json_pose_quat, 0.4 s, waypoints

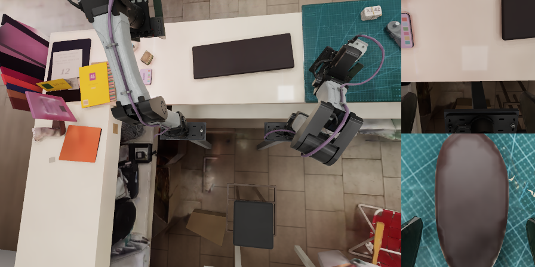R 244 -373 27, 62 -44 -66, -58 -82 0, 87. L 269 274 291, 44 -1 -90, 1 -100 1, 87. Camera -123 5 856, 13 16 -98, 3 -99 -16
{"right": {"position": [0.244, -0.373, 0.027], "rotation": [0.125, 0.867, -0.277, 0.396], "gripper": 0.087}, "left": {"position": [0.269, 0.274, 0.291], "rotation": [0.005, 0.974, 0.005, 0.228], "gripper": 0.087}}

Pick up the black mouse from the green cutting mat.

{"right": {"position": [0.245, -0.372, -0.003], "rotation": [0.124, 0.869, -0.275, 0.393]}}
